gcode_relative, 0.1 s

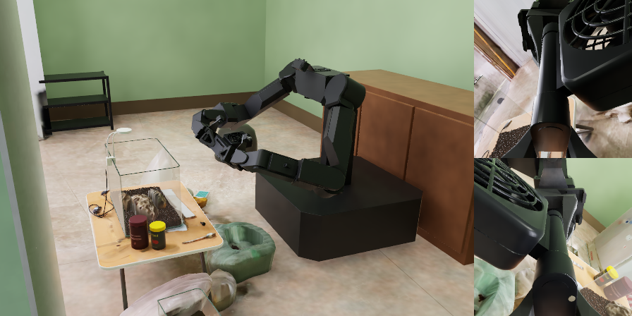R 468 -10 209, -9 98 -18, 77 19 61, 21. L 461 70 193, 30 -95 -10, -77 -18 -61, 21. Camera 988 1687 800, -32 -88 -34, -94 34 0

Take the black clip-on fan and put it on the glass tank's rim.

T1 G91 G1 X0.4 Y0.1 Z0.0 A0.3 B-0.1 C-0.1 S41.7
T2 G91 G1 X-1.0 Y-2.0 Z-0.8 A-0.1 B0.1 C-0.2 S0.5
